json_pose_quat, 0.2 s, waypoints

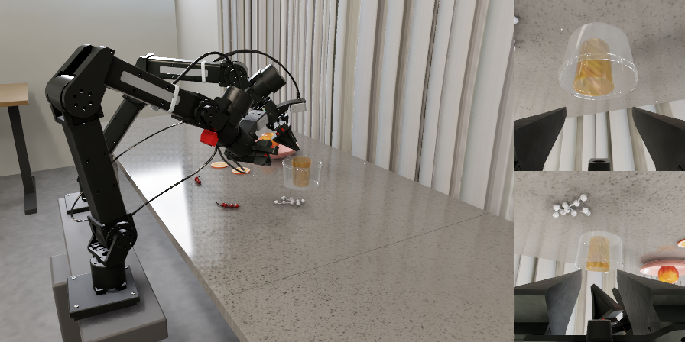R 384 -101 118, 70 34 -62, -48 87 -7, 36. L 524 -5 120, 58 -27 -77, 41 91 -1, 75. Camera -31 -1004 457, 38 86 -34, 91 -41 0
{"right": {"position": [0.384, -0.101, 0.118], "rotation": [0.427, -0.240, 0.868, 0.079], "gripper": 0.036}, "left": {"position": [0.524, -0.005, 0.120], "rotation": [0.333, 0.197, 0.919, -0.076], "gripper": 0.075}}

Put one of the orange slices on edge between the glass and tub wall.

{"right": {"position": [0.386, -0.089, 0.128], "rotation": [0.427, -0.209, 0.877, 0.074], "gripper": 0.026}, "left": {"position": [0.514, 0.029, 0.113], "rotation": [0.271, 0.145, 0.949, -0.064], "gripper": 0.076}}
